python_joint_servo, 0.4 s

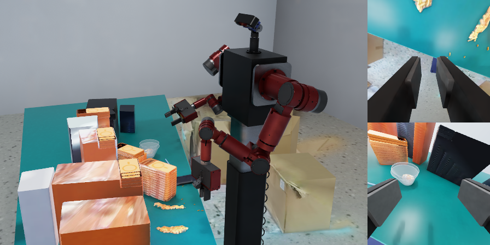R joints 52 -92 77 115 -51 -14 -153, 289 -423 175, 93 3 -37, 14 -95 28, 78. L joints -107 -99 115 -105 1 124 -36, 391 353 116, 0 0 -100, 17 -99 0, 19. Camera 937 1620 935, -32 -88 -34, -94 34 0
right.servo_j([0.906, -1.599, 1.346, 2.011, -0.888, -0.242, -2.672])
right.gripper.move(0.078)
left.servo_j([-1.867, -1.725, 2.015, -1.840, 0.011, 2.173, -0.627])
left.gripper.move(0.019)

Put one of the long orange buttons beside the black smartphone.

left.servo_j([-1.826, -1.837, 2.086, -1.613, 0.105, 1.971, -0.792])
left.gripper.move(0.018)
